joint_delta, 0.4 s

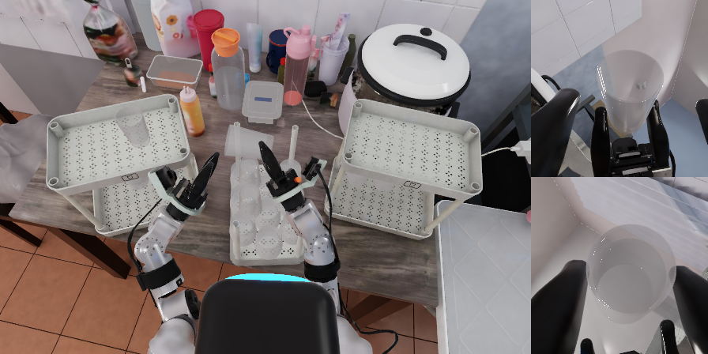R joints -42 -1 -1 -7 93 25 -13, 380 3 366, 70 52 49, 56 3 -83, 51. L joints -36 6 36 -2 -81 57 -21, 358 101 346, 59 -57 58, -71 -1 71, 74. Camera -4 6 907, 51 -1 -86, 1 -100 2

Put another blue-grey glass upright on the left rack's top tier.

R501500500500501500500485 L451484473533529473507501
